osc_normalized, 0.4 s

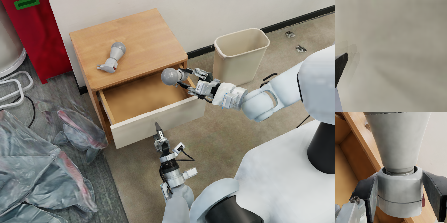R 537 38 515, 86 49 -13, 40 -49 78, 44. L 495 163 337, 88 -4 47, 47 -2 -88, 101. Camera -124 414 1393, 51 -25 -82, -44 -90 1

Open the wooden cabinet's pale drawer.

[0.000, 0.000, 0.000, 0.000, 0.000, 0.000, 1.00, -0.168, 0.007, -0.132, -0.001, -0.005, 0.000, -1.00]
